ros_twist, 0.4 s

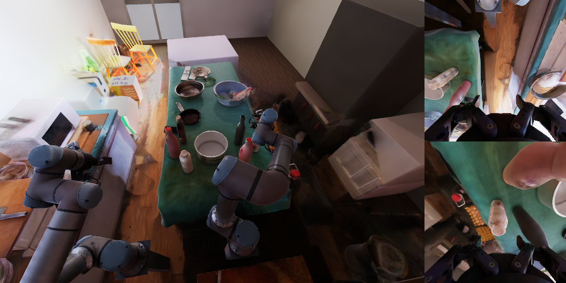R 609 -559 249, 46 -19 -87, 38 92 1, 88. L 371 368 399, 46 0 -89, -3 100 -1, 88. Camera -129 -112 1110, 62 -9 -78, -14 -99 0

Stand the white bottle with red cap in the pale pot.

right_twist: {linear: {x: 0.010, y: -0.005, z: -0.032}, angular: {x: 0.00, y: 0.00, z: 0.00}}
right_gripper: {position: 0.070}
left_twist: {linear: {x: 0.000, y: 0.000, z: 0.000}, angular: {x: 0.00, y: 0.00, z: 0.00}}
left_gripper: {position: 0.088}
